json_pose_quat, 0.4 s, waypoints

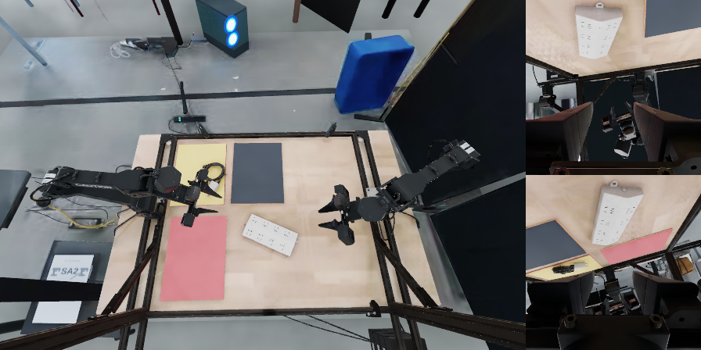R -85 -177 199, -4 77 -64, -96 15 24, 46. L -31 173 201, -14 -85 -51, 97 -22 10, 45. Camera -263 20 929, 42 -1 -91, -2 -100 0
{"right": {"position": [-0.085, -0.177, 0.199], "rotation": [0.240, -0.549, 0.720, 0.349], "gripper": 0.046}, "left": {"position": [-0.031, 0.173, 0.201], "rotation": [0.341, 0.692, 0.525, -0.359], "gripper": 0.045}}

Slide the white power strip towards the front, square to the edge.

{"right": {"position": [-0.153, -0.132, 0.073], "rotation": [0.192, -0.534, 0.806, 0.168], "gripper": 0.045}, "left": {"position": [-0.049, 0.125, 0.069], "rotation": [0.188, 0.793, 0.517, -0.262]}}
